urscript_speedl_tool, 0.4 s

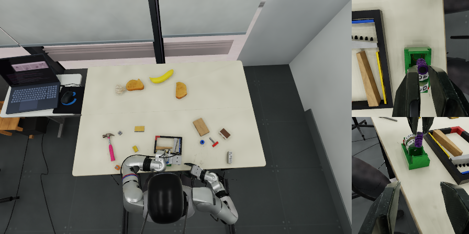R 48 1048 72, -88 35 33, 36 1 93, 45. L -39 1029 107, 20 98 -4, -10 -2 -99, 12. Camera 1104, 0 94 35, 100 0 0

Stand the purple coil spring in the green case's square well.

speedl(in_tool([0.000, 0.000, 0.000, 0.00, 0.00, 0.01]), a=5) # right
rq_move(115) # right
speedl(in_tool([-0.008, 0.001, 0.026, 0.00, -0.01, 0.00]), a=5) # left
rq_move(255) # left
